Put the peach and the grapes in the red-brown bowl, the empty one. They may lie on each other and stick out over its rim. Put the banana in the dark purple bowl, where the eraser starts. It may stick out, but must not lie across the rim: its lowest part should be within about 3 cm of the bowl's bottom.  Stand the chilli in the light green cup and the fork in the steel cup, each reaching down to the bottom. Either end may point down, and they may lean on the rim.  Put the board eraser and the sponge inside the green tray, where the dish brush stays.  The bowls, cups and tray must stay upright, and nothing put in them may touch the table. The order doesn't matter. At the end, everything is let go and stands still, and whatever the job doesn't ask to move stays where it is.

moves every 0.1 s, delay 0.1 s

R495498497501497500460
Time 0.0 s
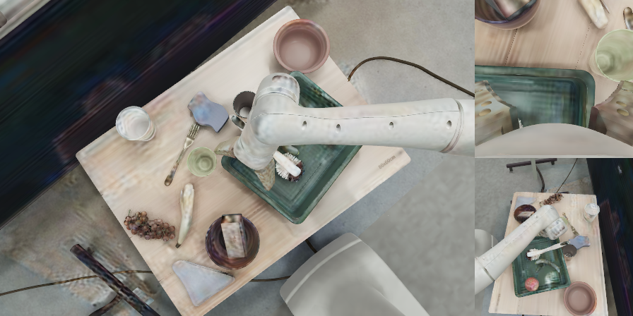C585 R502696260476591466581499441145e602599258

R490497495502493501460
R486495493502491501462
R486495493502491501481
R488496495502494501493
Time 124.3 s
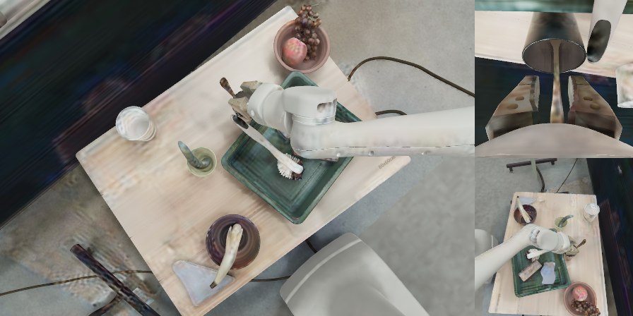C585 R499690309448576540561500579039e614593254

hold
hold
hold
R501496498
R503492498
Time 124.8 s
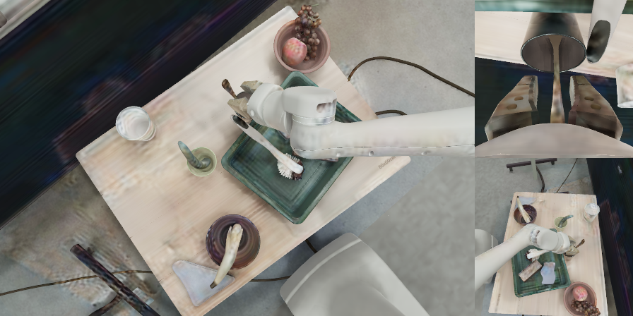C585 R499690309448576540561500579039e615592254

R504488498
R505486498
R505486498
R505485498
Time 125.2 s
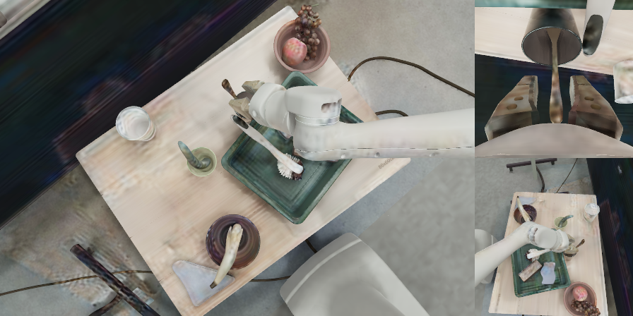C585 R500686308448576539561500579039e616589253

R505485498
R505485498
R505485498
R505484499
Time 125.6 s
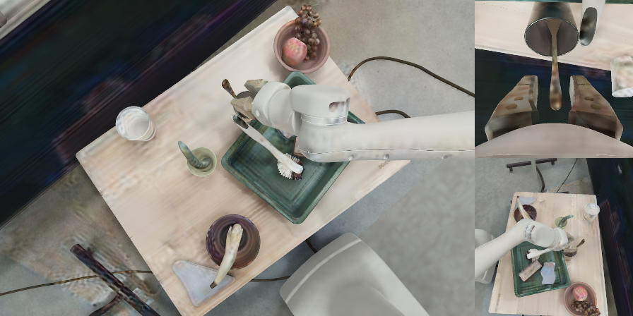C585 R502680306448576539561500579039e618585250

R504487499
R504488499
R504487499
R504484500
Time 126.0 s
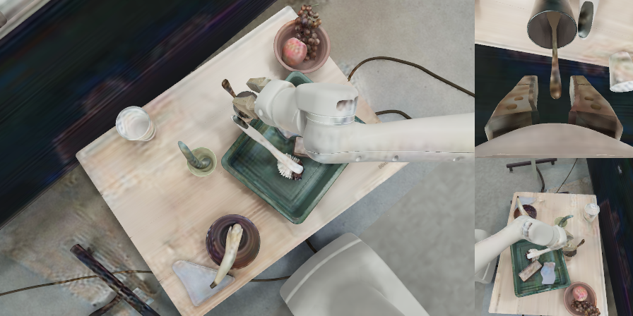C585 R503675306448576539561500579039e620582248

R503484500
R503484499
R503484500
R503485500
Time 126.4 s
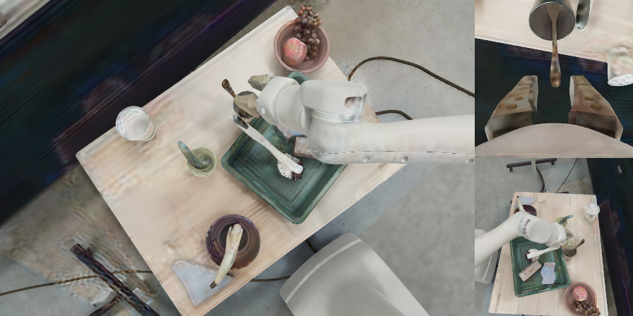C585 R504669305448576539561500580039e621579246

R502485501
R501483502
R500482503
R500483503
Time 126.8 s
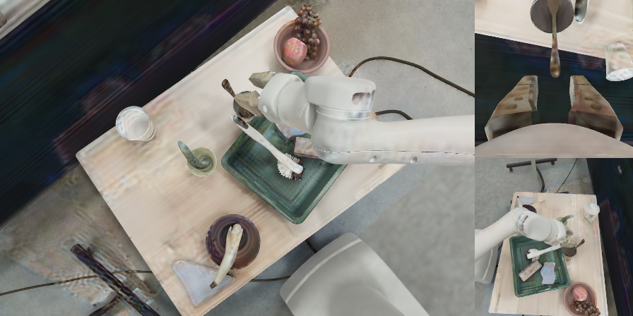C585 R504663305449576539561500580039e622576244

R499483503
R499483503
R499484503
R499490502
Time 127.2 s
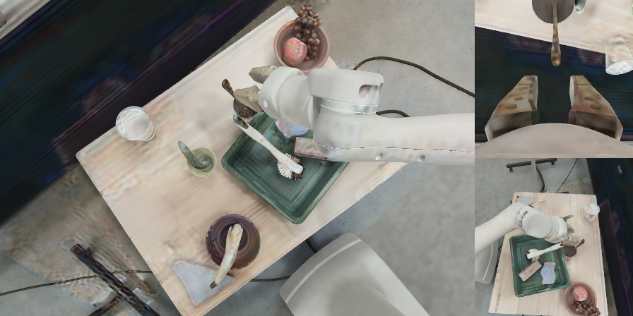C585 R504658305449576539561500579039e622574242

R500496501
hold
hold
hold
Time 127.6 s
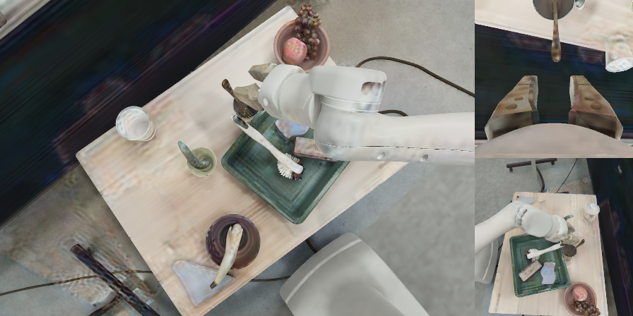C585 R504657306448576539561500579039e622573242

hold
hold
hold
hold
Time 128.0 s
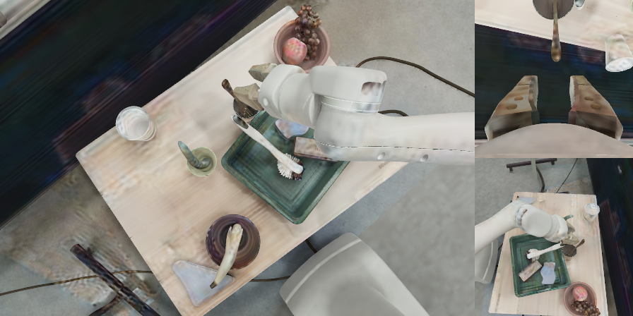C585 R504657306448576540561500579039e622573242

hold
hold
hold
hold
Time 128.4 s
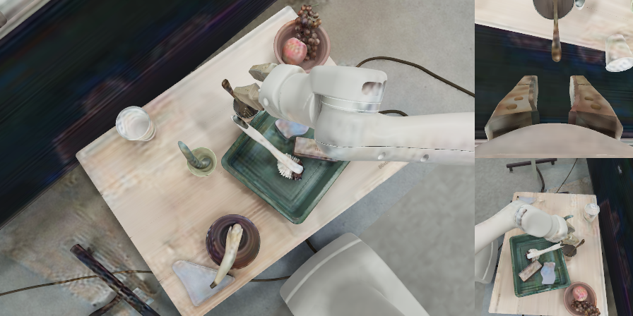C585 R504657306448576540561500579039e622573242

hold
hold
hold
hold
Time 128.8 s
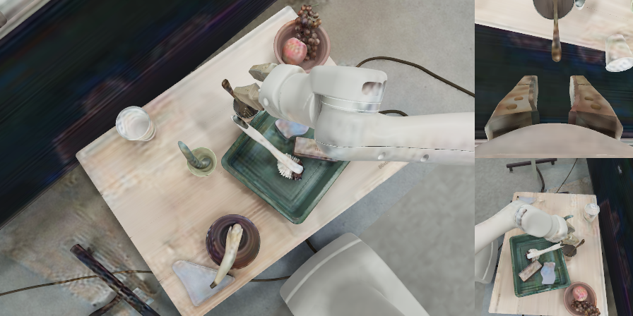C585 R504657306448576540561500579039e622573242

done
